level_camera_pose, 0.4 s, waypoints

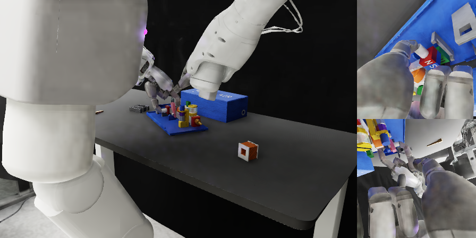R 4 191 947, -43 76 49, -41 32 -85, 28, tips -42 -81 195, -39 -115 195, -19 -80 97, 0 -82 92, 20 -87 81. L -48 304 1093, 4 100 -8, 93 0 38, 41, tips -46 77 198, -45 129 199, -17 78 100, 1 80 93, 21 82 84. Camera 347, 0 30 95, 100 0 0
R501548487457576549459532415028t500500500i500500500m500500500r500500500l500500500 L488576523504600492593500538041t500500500i500500500m500500500r500500500l500500500

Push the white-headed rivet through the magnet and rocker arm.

R501548487457576549459532415029 L489576524503600492593500536047t499498501
